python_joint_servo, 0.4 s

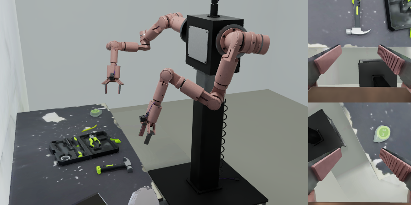R joints -95 40 107 -92 76 87 -54, 457 -469 125, 16 31 -94, 87 -49 -1, 81. L joints -101 -116 115 -104 24 102 -30, 490 249 125, 34 -1 -94, -5 -100 0, 81. Torso joints 162. Base. Camera 960 1637 850, -33 -88 -34, -94 35 0
right.servo_j([-1.667, 0.694, 1.874, -1.613, 1.333, 1.522, -0.936])
right.gripper.move(0.081)
left.servo_j([-1.770, -2.017, 2.000, -1.810, 0.417, 1.772, -0.521])
left.gripper.move(0.081)
torso.move(0.162)
base.move(0.000, 0.000, 0.000)

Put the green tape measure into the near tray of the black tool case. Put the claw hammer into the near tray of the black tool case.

base.move(0.020, 0.002, 0.000)
